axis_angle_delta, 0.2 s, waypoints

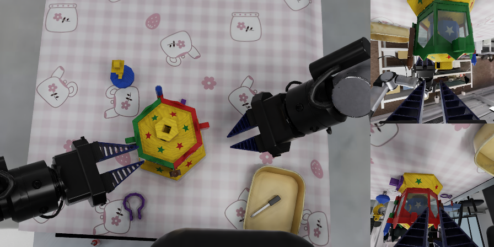R 314 -80 119, -18 61 -78, -95 -31 -3, 21. L 267 110 189, 37 -84 -39, 92 39 1, 27. Camera 162 15 968, 21 1 -98, 3 -100 0

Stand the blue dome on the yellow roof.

right position: -3.5 -3.1 -1.8; rotation: -0.80 -0.34 0.50 10.8; gripper: 2.6
left position: 3.3 1.7 0.8; rotation: 0.58 0.46 0.67 10.4; gripper: 3.8
